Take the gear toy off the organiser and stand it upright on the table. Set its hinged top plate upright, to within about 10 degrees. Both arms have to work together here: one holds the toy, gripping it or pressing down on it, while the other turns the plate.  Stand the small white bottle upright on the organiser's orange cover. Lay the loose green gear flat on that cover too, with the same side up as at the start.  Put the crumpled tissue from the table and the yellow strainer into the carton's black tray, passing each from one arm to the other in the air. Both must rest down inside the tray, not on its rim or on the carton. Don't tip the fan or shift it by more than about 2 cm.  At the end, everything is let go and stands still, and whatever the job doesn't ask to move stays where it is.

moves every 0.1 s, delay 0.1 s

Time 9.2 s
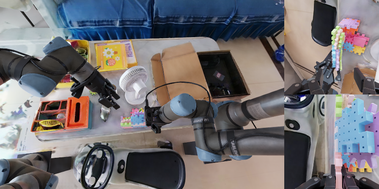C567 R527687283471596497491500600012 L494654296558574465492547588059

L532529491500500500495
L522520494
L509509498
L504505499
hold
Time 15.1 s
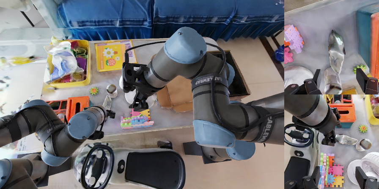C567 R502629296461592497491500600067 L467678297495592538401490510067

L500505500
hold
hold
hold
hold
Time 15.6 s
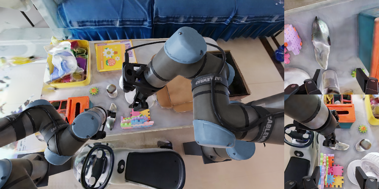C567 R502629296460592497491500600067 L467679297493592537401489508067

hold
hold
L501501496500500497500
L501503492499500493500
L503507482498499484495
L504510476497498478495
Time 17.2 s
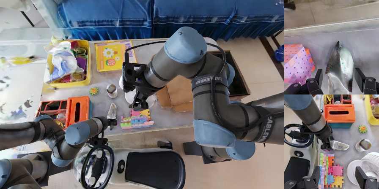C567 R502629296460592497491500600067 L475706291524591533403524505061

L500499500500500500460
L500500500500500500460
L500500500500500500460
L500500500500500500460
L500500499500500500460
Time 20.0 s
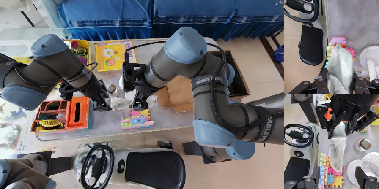C567 R502629296460592497491500600067 L481646294536591480492524597040

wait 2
R498505500
R496510500500499501500
R489524499
R485533499
R482540498500499500500
R483538498
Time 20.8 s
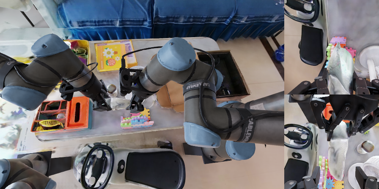C567 R497639296459591496491500600067 L481646294536591480492524597040

R487529498
R491520498
R496509498499500500460
R498504499499500500460
R499500499500500500460
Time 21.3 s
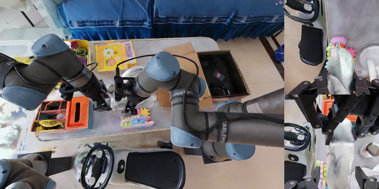C567 R493648295459591496490500599051 L481646294536591480492524597040

R499501500500500500460
R499501499500500500463
R499501499500499500471
R499500500500499500471
R499500500500500500471
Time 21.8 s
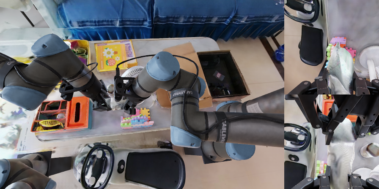C567 R493648295459591496489500599028 L480646294536591480492524597040

hold
hold
hold
hold
L500500501500500500528
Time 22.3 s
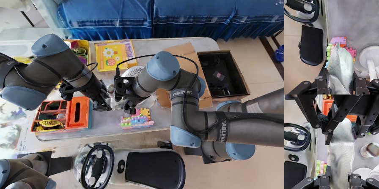C567 R493648296459591496490500600028 L481646294536591480492524597040

L500499501500500500528
L500500500500500500528
R499500499500499500474 L499501500500500500520
R499500499500499500474 L493496500500500500507
R500500499500500500474 L488490501
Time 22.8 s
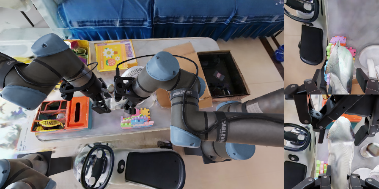C567 R493648295459591496489500599026 L480646294536591480492524597068

R508499500 L476480506
R516499500 L469474512502500501500
R538499502 L470487528505500503507
R555499503 L478505541508500505507
R571498504 L485523556510500506518
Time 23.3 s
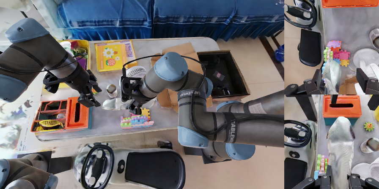C567 R502648296459591496490500599026 L470639301535592483492521598071

R576498504 L486529562511500506512
R579499506 L490538562511500507510
R578499508 L492544558511500507500
R577500516 L499552540507500505500
R576501521 L504557525504501503500
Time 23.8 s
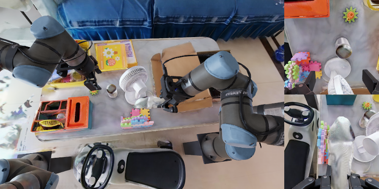C567 R540647299459591496490500599026 L466657330525597501490501600086

R573504530 L507546509
R570505534 L506532503
R566506542 L502514499
R564506545 L500507499
R562507549 L498502499
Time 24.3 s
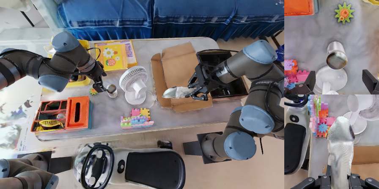C567 R573649315459591496490500599026 L469670332524597502491500600086

R562506549 L499502499
R561506549 L499502499
R561506548
R561507548
R562507548
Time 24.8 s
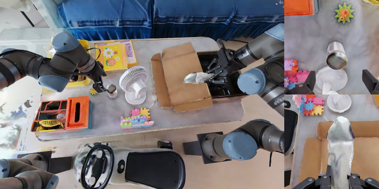C567 R601652338459591496490500599026 L469670332524597502491500600086

R562506549
R562506549
R561507549
R561507548
R560516546
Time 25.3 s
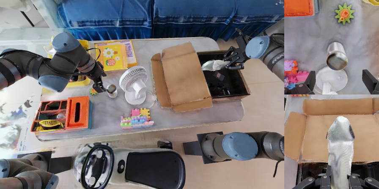C567 R627655358459591496490500599026 L468670332524597502491500600086

R558525545
R547545537
R538558530
R524571518
R518576511
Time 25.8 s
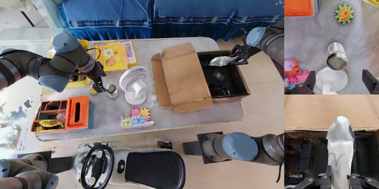C567 R651676376459591496490500599026 L468670332524597502491500600086

R510571506
R508564504
R504545502
R502532500
R501514499
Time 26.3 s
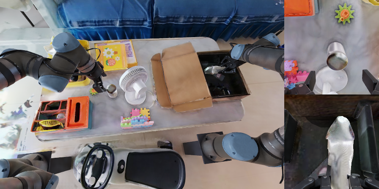C567 R654702378459591496490500599026 L468670332524597502491500600086

R501506499
hold
hold
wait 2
R501500500500500500516 L502507501
R501500500500500500516 L504514501
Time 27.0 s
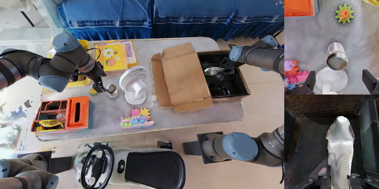C567 R654703378459591496490500599026 L469671332524597502491500600086

R500500500500500500516 L509531503
R500500500500500500510 L513544503
R503493501 L514550503
R506486501 L513547502
R510465500 L509535502
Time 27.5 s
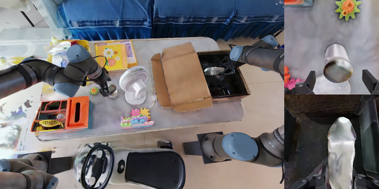C567 R654702378459591495490501599041 L473687333524597502491500600086

R511450499 L507526501
R505432495 L503512501500499499460
R497428491 L501504500500499499460
R492429489 L500499500500500500460
R491435490 L500499501501500500460
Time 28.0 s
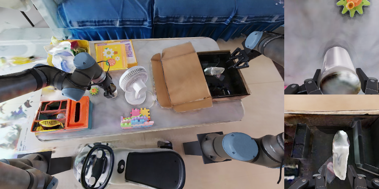C567 R656673375459591495490501599041 L475696333524597502491501600060

R493453493 L500499501501500500460
R495468496 L501499501501500500460
R497487499 L500499501500500500460
R498494500
hold
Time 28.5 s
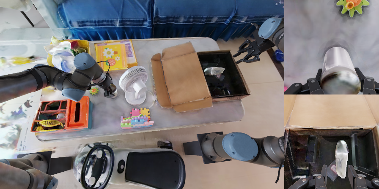C567 R655660373459591495490500599041 L475696333524597502491500600060

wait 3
L500492501
L500485500
L496466498
L492452495
L483438491
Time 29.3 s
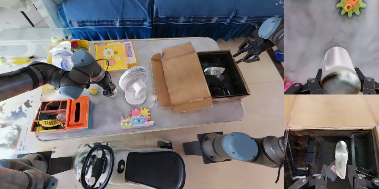C567 R654660373459591496490500599041 L474686332524597502491500600060

L478434487
L464442479
L455453473
L443476466
L440489463
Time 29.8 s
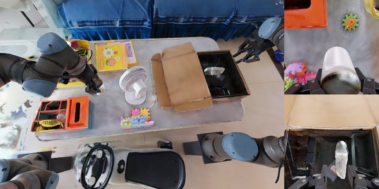C567 R654660373459591496490500599041 L459664324524597502491500600060

L439499462
L442499464
L456509474
L470518482
L487521492
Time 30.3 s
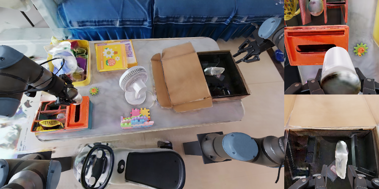C567 R654660373459591496490500599041 L433665309524597502491500600060

L495516496
L500509499
L500504499
hold
hold
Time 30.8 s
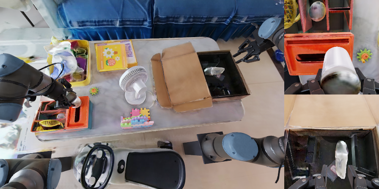C567 R654660373459591496490500599041 L432669308524597503491500600060

hold
L500500500500500500522
L500500500500500500522
L500500500500500500522
L500501500500500500514
L498493499
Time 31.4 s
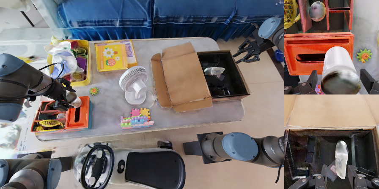C567 R654660373459591496490500599041 L432669308524597503491500600082

L497486499
L490468497499499501500
L485457496
L471463484495496505500
L463478474491493508500
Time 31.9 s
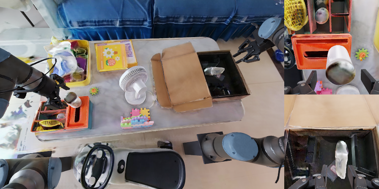C567 R654660373459591496490500599041 L427656306522597500489502599082

L453492463487490512506
L451496460487489513506
L453508459489491511505
L458516461492493508500
L471520472496497504500
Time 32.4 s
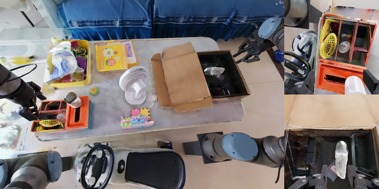C567 R654660373459591496490500599041 L405657288506599484473517595087

L482516482
L493509493
L497503497
hold
hold
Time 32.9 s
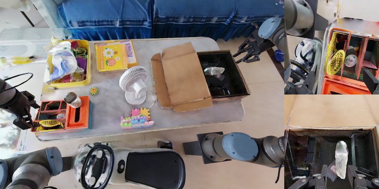C567 R654660373459591496490500599041 L401661284505598483472518594087

L500507499500499500500
L501513498500497500500
L502529496500496500500
L502539494501495500500
L502541494500497500500
L502535495
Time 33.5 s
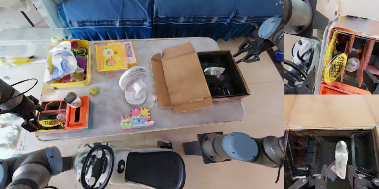C567 R654660373459591496490500599041 L401673282506599484467517593087

L502526496
L502521496
L501510498500499500460
L501504499500499500460
L500500499500500500460
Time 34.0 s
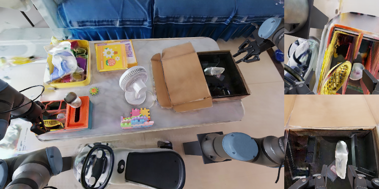C567 R654660373459591496490500599041 L402681281506598483466518592069

L500501499500500500460
L500501499500500500460
L500501499500500500460
L500501499500500500460
hold
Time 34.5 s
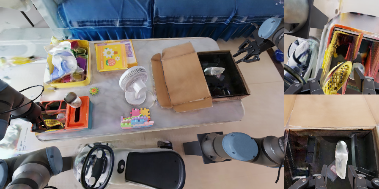C567 R654660373459591496490500599041 L402681281506599484466517593059

R494497495 L500494499
R487495490 L500487499
R470489478501499500500 L500468499
R458485469502498501500 L500455499500500500460
R445480460502497502500 L500444498500500500460
R442479457502497502500 L500443498500500500464
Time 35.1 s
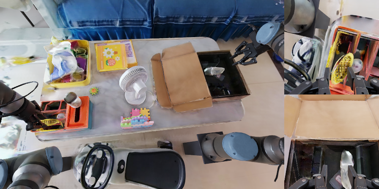C567 R642656364459591496488499599041 L402669280506598483466518592028

R438478455501496501500 L503443499501501499480
R500500500500500500500 L500500500500500500492
R500500500500500500500 L500500500
R508503504 L499505499
R483493487 L500483500
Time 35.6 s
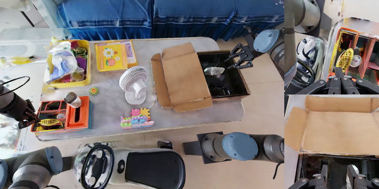C567 R630651356458590496486498599041 L402658279506598483466518592000

hold
hold
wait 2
L500500500500500500540
L500500500500500500540
L500500500500500500540
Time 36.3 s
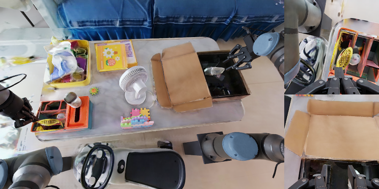C567 R628650354458590496485497599041 L402655279506598483466518592009

L500501500500500500540
L499506502499499499540
L498512505498498499540
L496520509497496498534
L495524510496495498521
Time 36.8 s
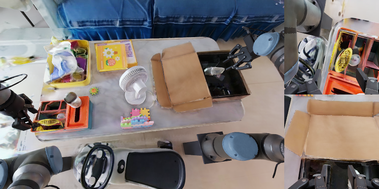C567 R628650354458590496485497599041 L401659281507598481465520591079

L495528509496495498508
L496528507496496499500
L499529502497497499500
L501528499
L503528495
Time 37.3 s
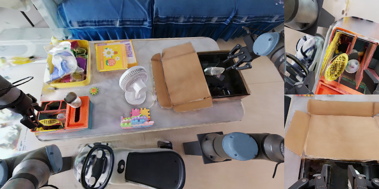C567 R628650354458590496485497599041 L400672283511597477460526588087

L503527495
L503523495
L502519496
L501510498500500500460
L501504499500500500460
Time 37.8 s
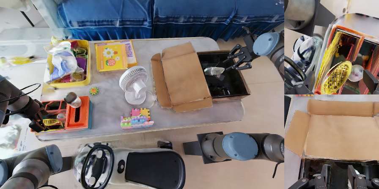C567 R628650354458590496485497599041 L401682281511597477460526588086

L500500500500500500460
L500500500500500500460
L500500500500500500460
L501500500500500500460
L500500500500500500460
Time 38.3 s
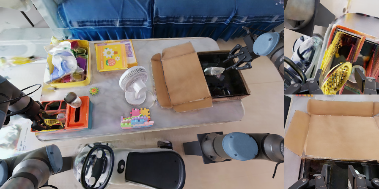C567 R628650354458590496485497599041 L401682281511597477460526588062

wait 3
R494498496 L500493499
R488496491 L500486499
R471490478501498501500 L500467499
R459486469501497501500 L500454500500500500460
R446481460502496502500 L500443500500500500460
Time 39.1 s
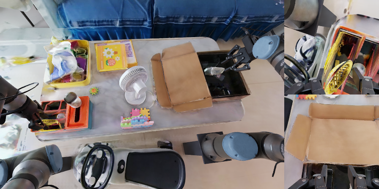C567 R619647348457590497484496599041 L401672281511597476460526588055

R443480458502496502500 L500442499500500500460
R440479456502496502500 L503442499501501499460
R440479456501496501500 L506444499503503499490
R440480455501496501500 L524456502507510494490
R440480456502496502500 L538467504511516491490
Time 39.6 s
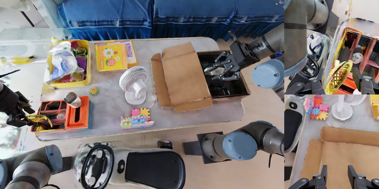C567 R592637328455589496478493597041 L404646280512597479464524590055

R439481458502496502500 L551476507514521488490
R438482459502497502500 L553477507515523487490
R435485462502497501500 L555481509516525486490
R433487464502497501500 L555484510517526485490
R430490468501497501500 L553490512518526485490
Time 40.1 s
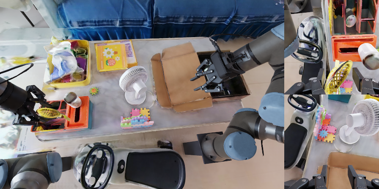C567 R562629310453588496473490596041 L428637284529596495504505600055

R429491471501497501500 L552495512518527484490
R427494475501497501500 L551499513518528484490
R426495477501497501500 L550501514518529484490
R426497479 L550503514518529484490
R426498480501498501500 L549503514518528484460
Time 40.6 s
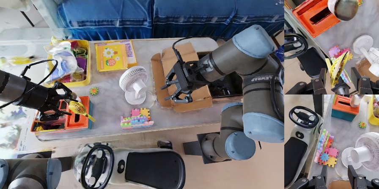C567 R529626299451587495470488595041 L452636290552585503543470585038

R431498481 L550503513518528484462
R435498483502498501500 L549503514518528484478
R500500500500500500500 L500500500500500500491
R500500500 L500500500500500500500
R507499501 L496498499
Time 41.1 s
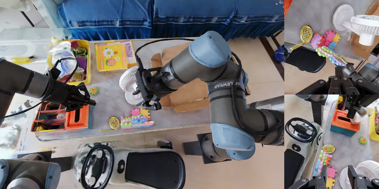C567 R511625295451587496469487594041 L465637293565576501557451566000

R483500495 L514501504505508496500
hold
hold
hold
hold
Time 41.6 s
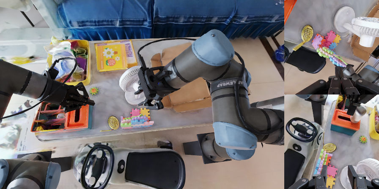C567 R509625294451587495469487594041 L466637293565576501558449564000

L499502497498497500514
L497505494496493501505
L493513487491484503517
L491519482488478505506
L488526474484471507531
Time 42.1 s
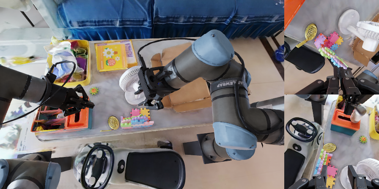C567 R510625294451587495469487594041 L464641289562578504547458578015

L486528471482467507522
L485530470481465508521
L485530470481465507508
L489534471481467507500
L491537473482468507500
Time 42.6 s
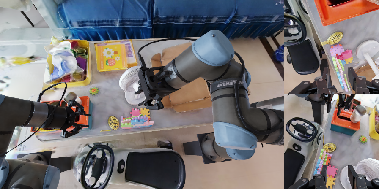C567 R510625294451587495469487594041 L457654276548587510500488599040

L502543483487478505500
L510547492493486503500
L513539499497495501500
L510526500
L504511501
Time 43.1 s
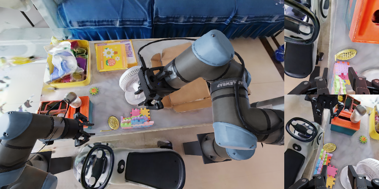C567 R510625294451587495469487594041 L460672272541591509479500598040

L502505499
hold
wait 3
L502507500500500500492
L505512501500500500492
L510524501500500500493
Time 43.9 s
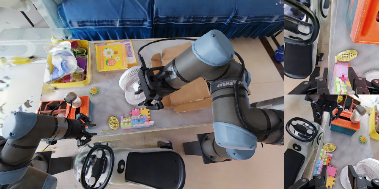C567 R510625294451587495469487594041 L461675272541591509479500598032

L514531501
L514534501
L513529502
L510522502
L508518501
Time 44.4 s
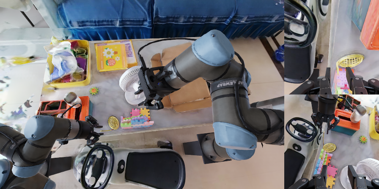C567 R510625294451587495469487594041 L467688273541591509479500598032

L504510501500500500468
L501504500500500500468
L500500500500500500470
L500500500500500500486
L500501500500500500495
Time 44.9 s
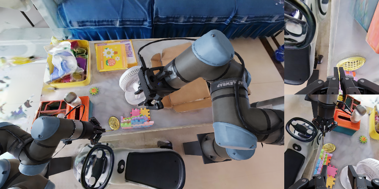C567 R510625294451587495469487594041 L468690273541591509479500598005

L500501500500500500495
L500500500500500500495
hold
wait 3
L498492501
L497484502
